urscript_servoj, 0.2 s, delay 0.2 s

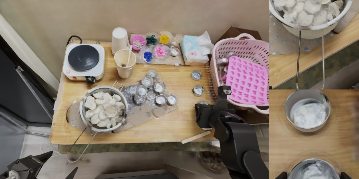R joints -9 17 20 -92 -17 -25 56, 461 -230 14, 64 -6 -77, -9 -100 0, 45. L joints -11 -25 0 127 34 -15 -70, 313 197 143, 59 -37 -72, -53 -85 -1, 65. Camera 329 62 511, 39 -9 -92, -6 -100 7
servoj([-0.1507, 0.2937, 0.3494, -1.6136, -0.2896, -0.4391, 0.9687]) # right
rq_move(141) # right
servoj([-0.1870, -0.4451, 0.0038, 2.2248, 0.5871, -0.2575, -1.2152]) # left
rq_move(90) # left

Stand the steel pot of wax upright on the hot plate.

servoj([-0.1249, 0.3083, 0.3460, -1.7300, -0.2544, -0.4673, 1.0642]) # right
rq_move(108) # right
servoj([-0.0406, -0.4135, -0.1440, 2.1085, 0.5145, -0.1929, -1.3392]) # left
rq_move(89) # left
